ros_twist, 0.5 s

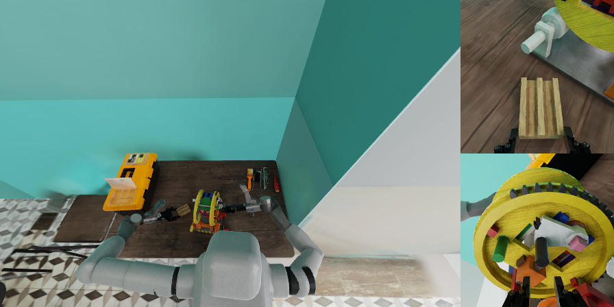R 360 52 166, -7 98 -17, 64 -9 -76, 29. L 388 370 46, 39 -72 -58, -85 -52 7, 54. Camera -48 -1 1192, 64 1 -77, 0 -100 -1

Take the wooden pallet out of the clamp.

right_twist: {linear: {x: 0.000, y: 0.000, z: 0.000}, angular: {x: 0.00, y: 0.00, z: 0.00}}
right_gripper: {position: 0.029}
left_twist: {linear: {x: -0.001, y: 0.000, z: -0.013}, angular: {x: 0.00, y: 0.00, z: 0.00}}
left_gripper: {position: 0.013}
